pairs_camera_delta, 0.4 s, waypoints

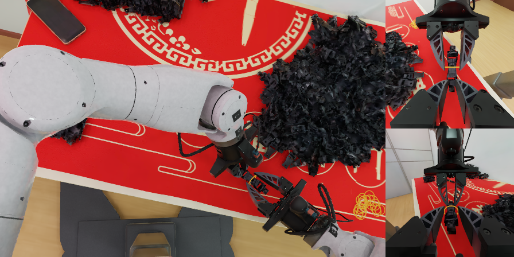R 154 133 779, -72 -56 41, 68 -69 26, 31. L 121 105 792, 31 59 75, -68 69 -26, 22. Camera 851, 12 -25 -96

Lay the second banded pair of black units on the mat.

R: position x=+0 y=+0 z=+0 rotation rx=+0.0 ry=-0.1 rz=-0.1 grip=+15 | L: position x=+0 y=+0 z=+0 rotation rx=-0.2 ry=+0.1 rz=-0.2 grip=-13
